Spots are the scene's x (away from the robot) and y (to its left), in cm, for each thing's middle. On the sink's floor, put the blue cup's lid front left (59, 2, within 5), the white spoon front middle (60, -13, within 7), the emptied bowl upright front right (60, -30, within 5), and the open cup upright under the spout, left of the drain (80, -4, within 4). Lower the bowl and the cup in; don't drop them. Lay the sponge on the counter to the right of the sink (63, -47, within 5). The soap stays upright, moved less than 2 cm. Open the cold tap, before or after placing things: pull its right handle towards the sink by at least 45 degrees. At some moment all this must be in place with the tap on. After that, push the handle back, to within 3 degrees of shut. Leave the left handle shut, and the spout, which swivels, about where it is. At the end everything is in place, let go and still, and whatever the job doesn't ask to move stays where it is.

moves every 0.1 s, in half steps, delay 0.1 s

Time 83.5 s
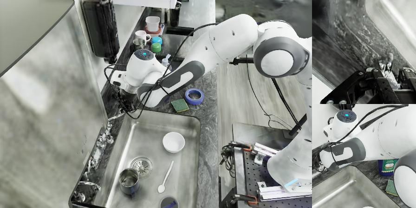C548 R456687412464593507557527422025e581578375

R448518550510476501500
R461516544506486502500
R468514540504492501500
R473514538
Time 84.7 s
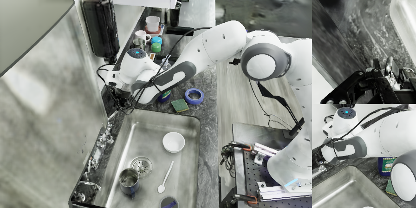C548 R450691418465593505568529433025e578587381

R489488509503502505500
R489488509503502505500
R489488509503502505500
R489488509503502505500
R489488509503502505500
R489488509503502505500
R489488509503502505500
R500488500498516506518
R513488492492530506518
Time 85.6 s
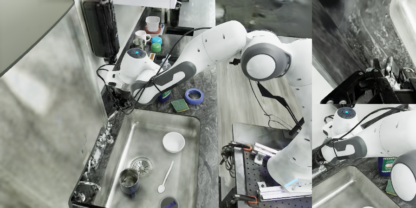C548 R450691418465593505568529433027e578587381

R513488492494528506516
R514490488494520504506
R519472485497512503500
R525454483497510501500
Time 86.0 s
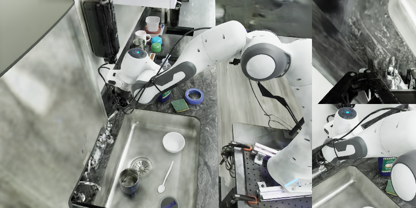C548 R450690419463593506561529426044e578587381

R531424483499508502500
R538400481497508501500
R556398476498506499500
R567402475496506499500
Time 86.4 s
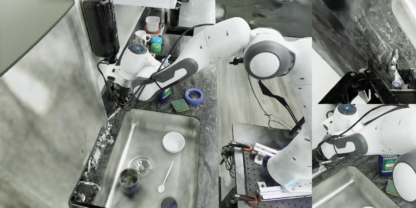C548 R449683419462592507560531426044e580584380

R602408470497506497500
R632414461495506496500
R651424456495504496500
R658430454495502496500
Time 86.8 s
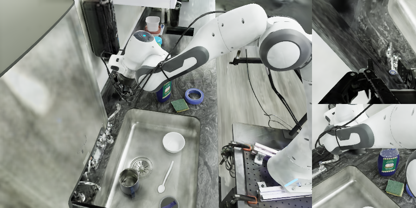C548 R456670419461592508559531425044e587574377

R642444458
R622460460
R591476464
R567490469
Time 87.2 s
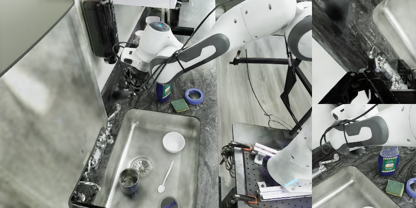C548 R470662417463592506559529425044e598563373

R548496476
R538498479
R535496482
R533494483
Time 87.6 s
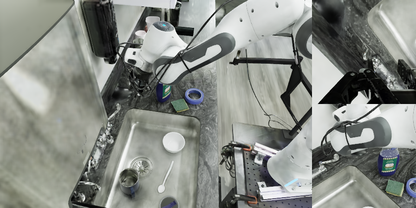C548 R473662415463593506560529425044e600561371

R533494483
R530500485
R525506487
R518512491
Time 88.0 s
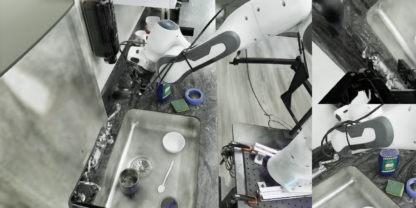C548 R476660414462592507558530424044e603559369

R508512496
R499510502
R494504504
R494502504
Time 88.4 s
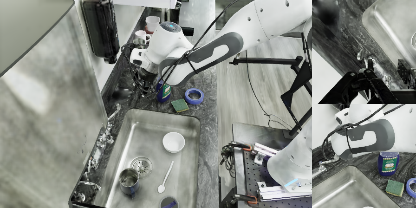C548 R478661413463593506558529424044e604558368

R492500504
R492500504
R491500501
R491500501
R491500501
R491502501
R494504500
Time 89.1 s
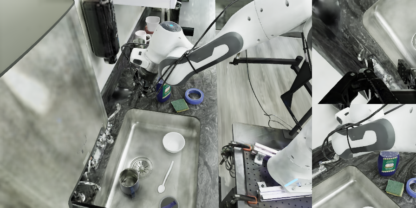C548 R478661413462592507558529424044e604558368

R496504501
R496504499
hold
hold
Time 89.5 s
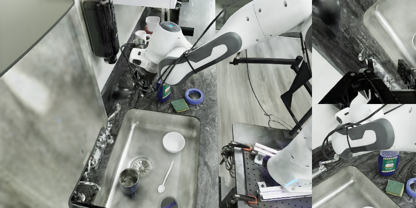C548 R477661413462592506558529424044e603558368

hold
hold
hold
hold
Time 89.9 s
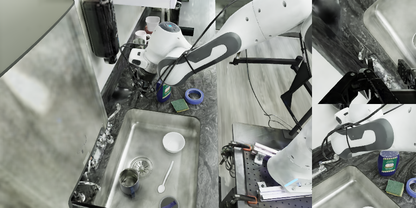C548 R477661413462592506558529424044e603558368

hold
hold
hold
hold
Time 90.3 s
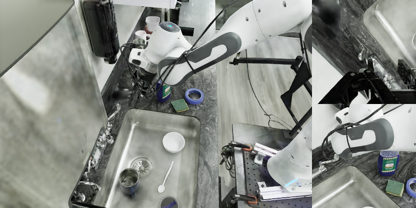C548 R477661413462592506558529424044e603558368

hold
hold
hold
hold
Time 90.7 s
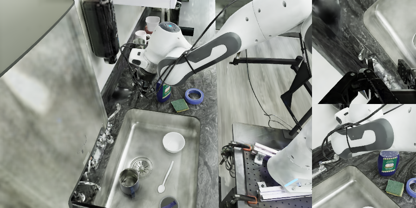C548 R477661413462592506558529424044e603558368

hold
hold
hold
